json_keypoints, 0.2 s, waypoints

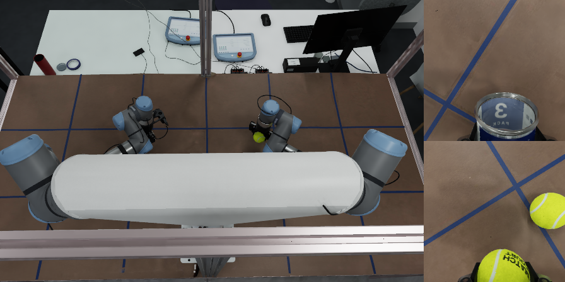R 499 -300 89, 0 -1 -100, -52 -86 0, 68. L 512 321 77, -9 13 -99, -84 -55 0, 73. Camera -243 4 1575, 44 -2 -90, -3 -100 1
{"right": {"points": [498.9, -298.9, 208.7, 522.0, -262.0, 88.6, 476.8, -337.0, 88.8]}, "left": {"points": [522.5, 304.6, 196.0, 473.3, 295.2, 77.4, 551.1, 345.8, 77.5]}}

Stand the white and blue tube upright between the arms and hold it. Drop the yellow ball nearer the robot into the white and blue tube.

{"right": {"points": [496.5, -280.0, 223.5, 509.3, -260.0, 103.4, 484.6, -301.0, 103.5]}, "left": {"points": [513.6, 288.7, 208.2, 485.5, 282.7, 88.7, 530.0, 312.1, 88.6]}}
